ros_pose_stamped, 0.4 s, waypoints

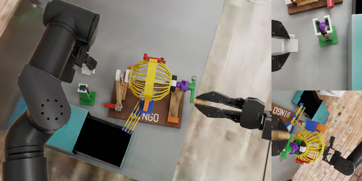R 404 -153 200, 33 90 -30, 85 -15 50, 17. L 586 216 75, 12 -9 -99, 33 94 -4, 32. Camera 154 42 1013, 33 0 -94, -1 -100 0
right_pose: {position: {x: 0.4038, y: -0.1533, z: 0.2001}, orientation: {x: -0.511, y: -0.622, z: -0.561, w: 0.195}}
right_gripper: {position: 0.0169}
left_pose: {position: {x: 0.5857, y: 0.2160, z: 0.0748}, orientation: {x: 0.163, y: 0.984, z: -0.033, w: 0.066}}
left_gripper: {position: 0.0318}

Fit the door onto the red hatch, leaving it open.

right_pose: {position: {x: 0.4060, y: -0.1533, z: 0.1910}, orientation: {x: -0.510, y: -0.622, z: -0.561, w: 0.195}}
right_gripper: {position: 0.0112}
left_pose: {position: {x: 0.5864, y: 0.2155, z: 0.0850}, orientation: {x: 0.163, y: 0.984, z: -0.035, w: 0.067}}
left_gripper: {position: 0.0000}
